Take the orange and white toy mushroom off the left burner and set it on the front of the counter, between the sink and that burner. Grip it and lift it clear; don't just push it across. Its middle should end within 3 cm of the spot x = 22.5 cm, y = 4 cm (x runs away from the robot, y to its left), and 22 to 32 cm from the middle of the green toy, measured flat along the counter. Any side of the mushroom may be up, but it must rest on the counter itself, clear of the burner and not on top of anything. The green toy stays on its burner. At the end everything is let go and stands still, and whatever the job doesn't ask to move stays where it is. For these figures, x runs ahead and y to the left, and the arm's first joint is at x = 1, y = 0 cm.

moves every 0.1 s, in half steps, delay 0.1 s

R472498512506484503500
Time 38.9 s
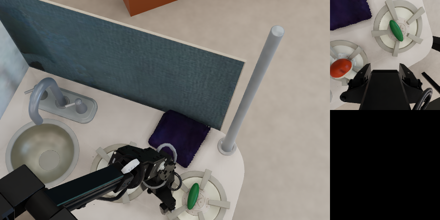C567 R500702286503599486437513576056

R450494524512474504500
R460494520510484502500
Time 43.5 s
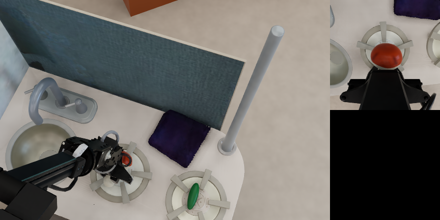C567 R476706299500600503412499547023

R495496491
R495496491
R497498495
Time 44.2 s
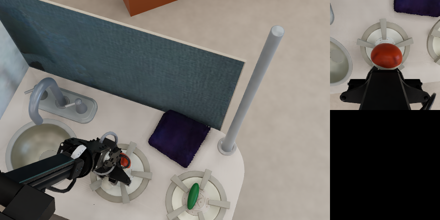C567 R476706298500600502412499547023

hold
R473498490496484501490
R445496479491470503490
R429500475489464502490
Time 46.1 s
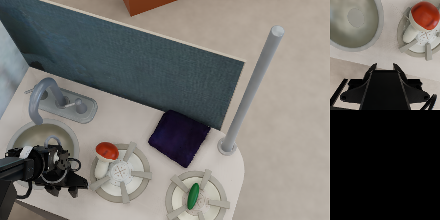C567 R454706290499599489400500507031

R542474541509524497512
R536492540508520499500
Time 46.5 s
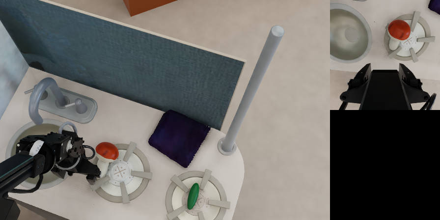C567 R461700297499600496402500521056

R519512521504512499500
R517510521506510499500
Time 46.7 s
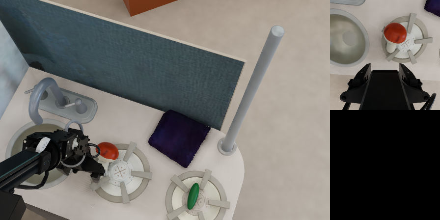C567 R463701298499600496403500526056

R517508519506508499500
R515508519504508501500
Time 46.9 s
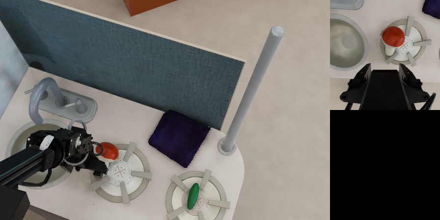C567 R464702300500600497404500528056

R515506519504506501500
R515506519506508499500
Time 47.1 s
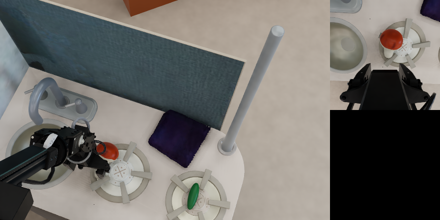C567 R465702301499600498404500529056

R514506516506508499500
R508504511
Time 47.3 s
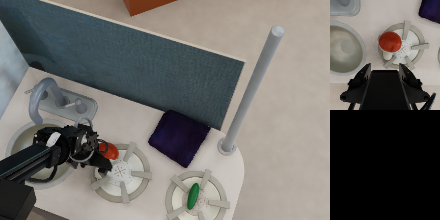C567 R466703302500600499405500530056

R507502509
R507500509
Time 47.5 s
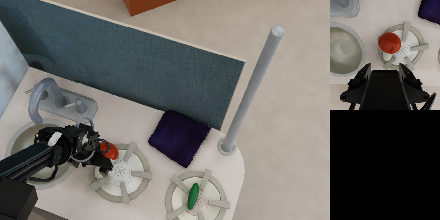C567 R467703302500600499405500531056

R505502509
R505502509
R505500509
R503500507
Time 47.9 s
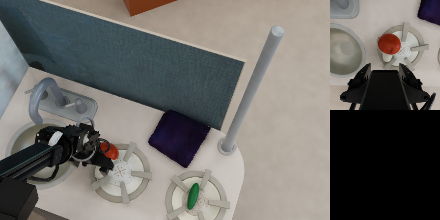C567 R467703303500600500405500531056

hold
hold
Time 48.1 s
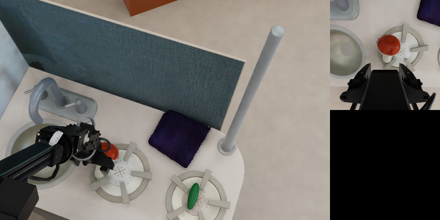C567 R467703303500600500405500532056

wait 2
R507528507
R514556514
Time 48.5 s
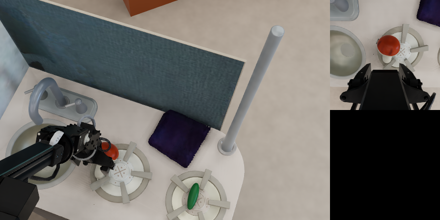C567 R467703303500600500405500532056

R513548508
R506540501
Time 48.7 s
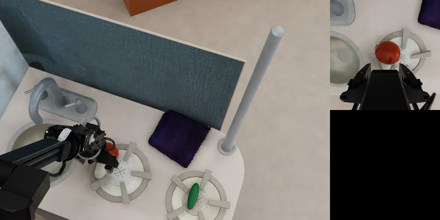C567 R469709305500600501406500534056

R502538502
R498534498
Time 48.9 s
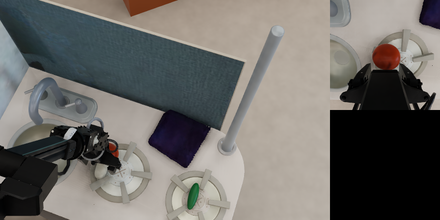C567 R469713306500600501406499534056

R498522498
R500510500498496500460
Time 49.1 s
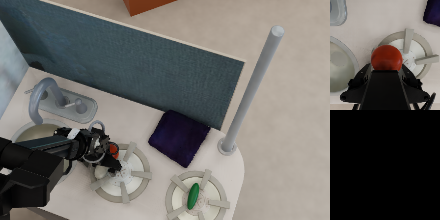C567 R469716306500600501406499534056

R498504500500496500460
R500500500500498500460
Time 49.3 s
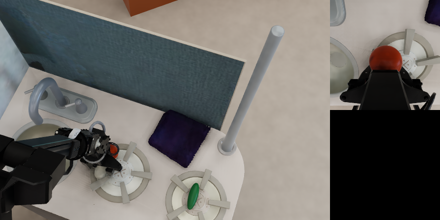C567 R470717306500600501406499534035

R498500498498498500475
R496500497500498500476
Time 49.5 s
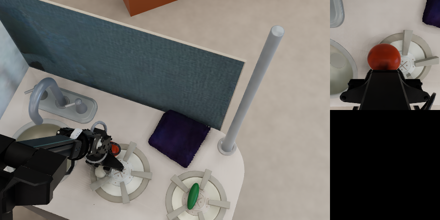C567 R470717306500600501406500535025

R496500497498496500476
R498500498498498500477
R498474498
R498448498
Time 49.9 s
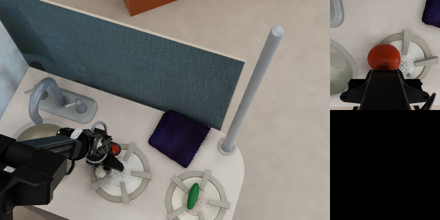C567 R470717306500600501406500535024

R494438497
R491440494
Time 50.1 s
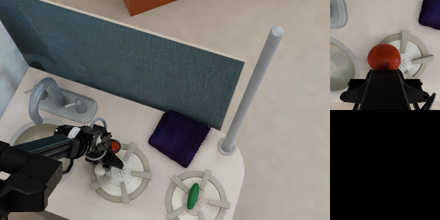C567 R470713306500600500406500535024

R491466491
R495486493
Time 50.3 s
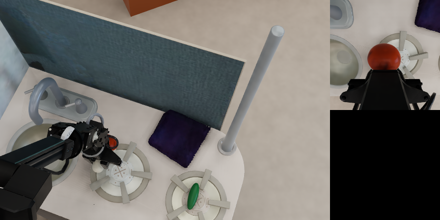C567 R470707306500600502406500534024

R495496493
R495498493
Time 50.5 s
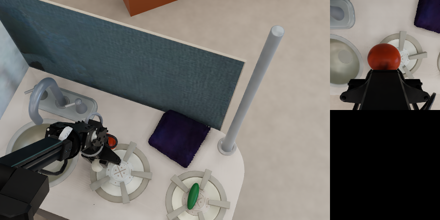C567 R470706306501600502406500534024

R497498493
R497496493
R497498495
hold
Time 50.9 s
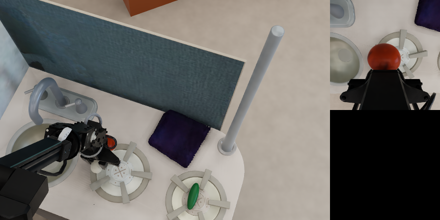C567 R470706306500600502406500534024

hold
hold
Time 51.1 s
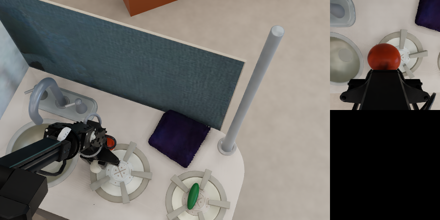C567 R469706306500600501406500534024

hold
R479498478493492503490
R456496457487486504490
R445498451485482506490
